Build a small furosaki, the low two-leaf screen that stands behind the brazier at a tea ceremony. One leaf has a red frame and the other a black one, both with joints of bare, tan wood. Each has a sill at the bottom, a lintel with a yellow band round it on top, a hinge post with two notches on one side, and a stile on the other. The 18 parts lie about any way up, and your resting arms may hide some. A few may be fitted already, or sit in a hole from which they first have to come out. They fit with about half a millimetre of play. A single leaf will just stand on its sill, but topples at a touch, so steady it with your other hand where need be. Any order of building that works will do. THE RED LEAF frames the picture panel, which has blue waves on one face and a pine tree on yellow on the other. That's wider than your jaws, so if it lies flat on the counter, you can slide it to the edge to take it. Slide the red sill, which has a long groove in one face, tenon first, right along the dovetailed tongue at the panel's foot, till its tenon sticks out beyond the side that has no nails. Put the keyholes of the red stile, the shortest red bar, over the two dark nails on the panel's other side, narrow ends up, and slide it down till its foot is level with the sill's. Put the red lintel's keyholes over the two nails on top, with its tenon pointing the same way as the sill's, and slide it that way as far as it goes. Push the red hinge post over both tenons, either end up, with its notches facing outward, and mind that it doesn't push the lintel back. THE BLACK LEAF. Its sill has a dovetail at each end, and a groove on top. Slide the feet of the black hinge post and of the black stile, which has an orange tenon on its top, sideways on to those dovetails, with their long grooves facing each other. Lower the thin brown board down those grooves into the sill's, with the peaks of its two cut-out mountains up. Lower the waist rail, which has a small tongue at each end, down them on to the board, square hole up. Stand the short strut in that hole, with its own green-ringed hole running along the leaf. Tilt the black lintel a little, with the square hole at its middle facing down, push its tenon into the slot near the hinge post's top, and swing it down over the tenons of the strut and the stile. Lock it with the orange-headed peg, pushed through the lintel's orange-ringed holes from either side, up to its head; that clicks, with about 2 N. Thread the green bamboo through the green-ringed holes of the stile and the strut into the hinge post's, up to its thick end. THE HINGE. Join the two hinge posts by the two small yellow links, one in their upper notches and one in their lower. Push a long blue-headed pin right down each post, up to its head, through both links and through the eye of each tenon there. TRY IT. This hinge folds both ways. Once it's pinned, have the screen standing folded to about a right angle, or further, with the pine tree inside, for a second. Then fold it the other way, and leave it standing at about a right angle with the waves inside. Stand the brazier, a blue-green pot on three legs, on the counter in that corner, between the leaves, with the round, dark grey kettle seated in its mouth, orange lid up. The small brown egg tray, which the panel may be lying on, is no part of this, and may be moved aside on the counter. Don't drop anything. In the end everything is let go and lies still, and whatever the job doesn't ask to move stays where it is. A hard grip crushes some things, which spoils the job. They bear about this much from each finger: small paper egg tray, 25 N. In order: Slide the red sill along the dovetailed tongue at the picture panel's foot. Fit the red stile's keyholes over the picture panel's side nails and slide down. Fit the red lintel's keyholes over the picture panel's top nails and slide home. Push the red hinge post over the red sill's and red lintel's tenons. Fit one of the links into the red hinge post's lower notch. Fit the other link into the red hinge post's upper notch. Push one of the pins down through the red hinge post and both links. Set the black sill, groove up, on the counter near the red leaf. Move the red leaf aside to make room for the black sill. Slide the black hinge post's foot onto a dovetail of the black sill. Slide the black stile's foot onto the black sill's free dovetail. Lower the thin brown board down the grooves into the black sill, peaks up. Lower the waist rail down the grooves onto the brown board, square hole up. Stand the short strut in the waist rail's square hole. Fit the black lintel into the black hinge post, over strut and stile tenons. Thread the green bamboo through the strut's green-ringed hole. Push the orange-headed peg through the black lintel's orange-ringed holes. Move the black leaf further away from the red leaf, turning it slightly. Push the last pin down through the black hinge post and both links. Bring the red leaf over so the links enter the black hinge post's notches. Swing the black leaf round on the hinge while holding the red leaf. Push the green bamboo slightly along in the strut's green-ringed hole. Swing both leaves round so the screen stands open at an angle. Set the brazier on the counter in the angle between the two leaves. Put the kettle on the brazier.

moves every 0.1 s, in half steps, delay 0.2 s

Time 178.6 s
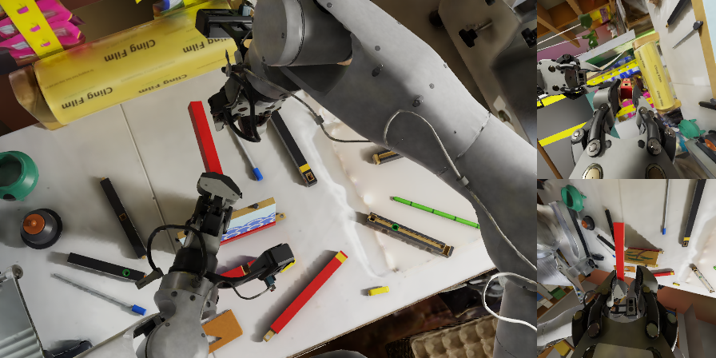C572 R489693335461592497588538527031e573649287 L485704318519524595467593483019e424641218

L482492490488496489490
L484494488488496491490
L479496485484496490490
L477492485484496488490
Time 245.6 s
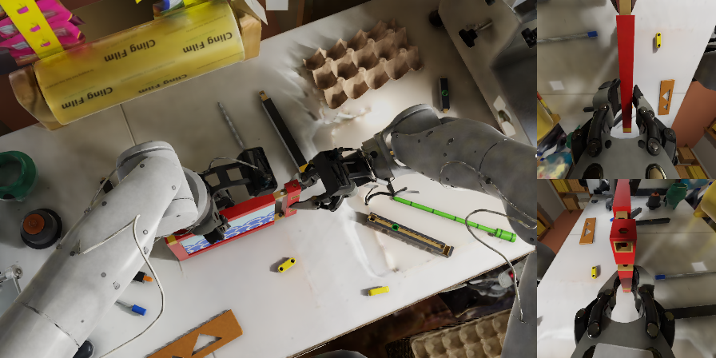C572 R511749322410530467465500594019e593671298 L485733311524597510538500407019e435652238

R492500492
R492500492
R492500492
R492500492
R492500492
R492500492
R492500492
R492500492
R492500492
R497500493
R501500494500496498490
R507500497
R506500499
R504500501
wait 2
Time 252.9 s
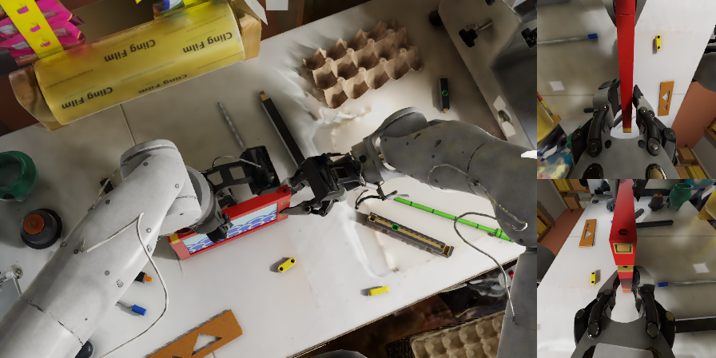C572 R507749320411530465463500593025e589669298 L486733311524597510537500407019e435652238

R501498504
hold
hold
hold
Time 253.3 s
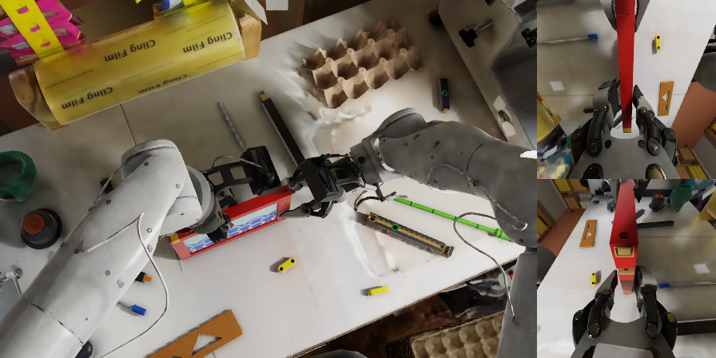C572 R507749320411530465463500593028e589669298 L486733311524597510537500407019e435652238

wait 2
R524492511
R549484521
R562488516501504496500
R561494501502504490500
R558502478503504484500
R553506465506506483500
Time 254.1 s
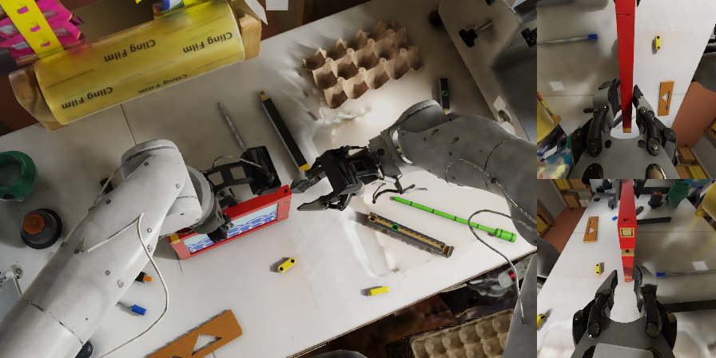C572 R516747322412533466464500593028e594667296 L486733311524597510537500407019e435652238

R552508458506506483500
R552508458506506483500
R550508458506506483500
R551508456506506483500e511454461
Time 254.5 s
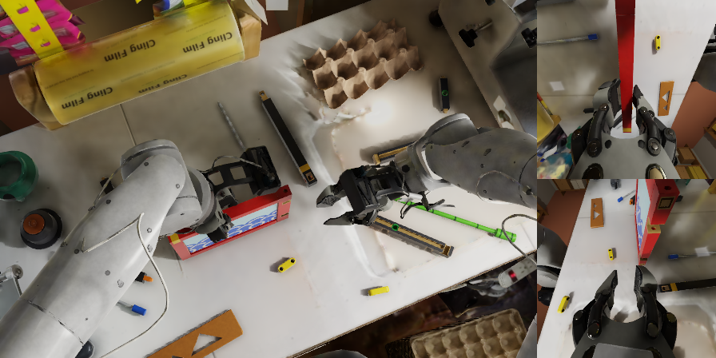C572 R527749315416545471467501595028e600658290 L486733311524597510537500407019e435652238

R550508458506506483500
R553510456504504480500
R550510458504504480500
R550512458506504481500
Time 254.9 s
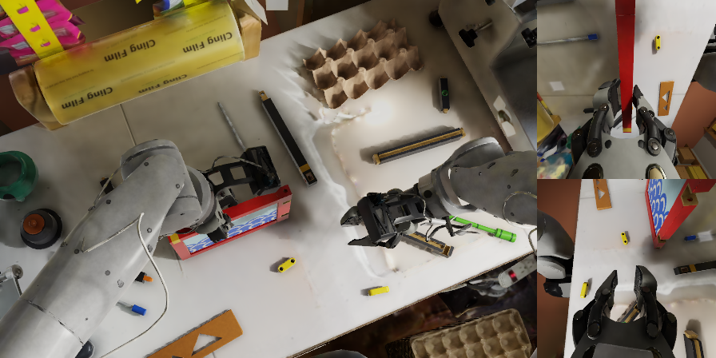C572 R538752307421557476472501596028e603649282 L486733311524597510537500407019e435652238

R551510456506506481500
R553510456506506481500
R530506474504502491500
R526504477502502490500
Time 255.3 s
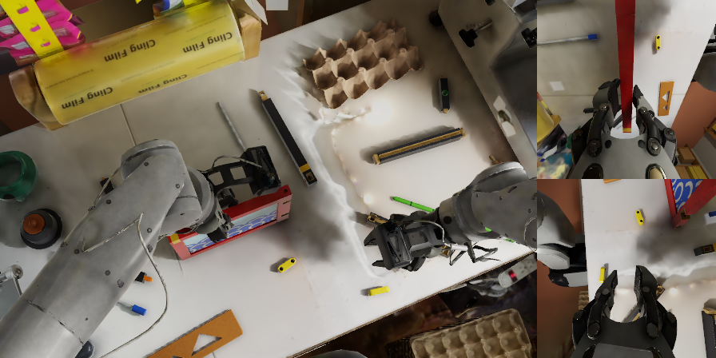C572 R549754299430569482475500597028e603642275 L486733311524597510537500407019e435652238

R530506474503504488500
R531508472503504488500
R518504483501502494500
R513504487501500494500
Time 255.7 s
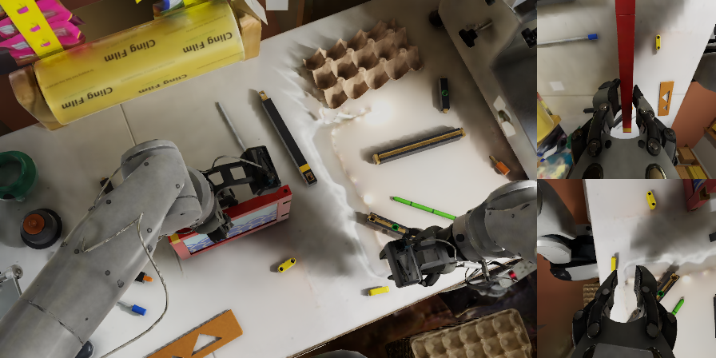C572 R555756294435574485478500597028e602638270 L486733311524597510537500407019e435652238

R515504487503500495500
R516504485501500494500
R513504487501502494500
R513502488
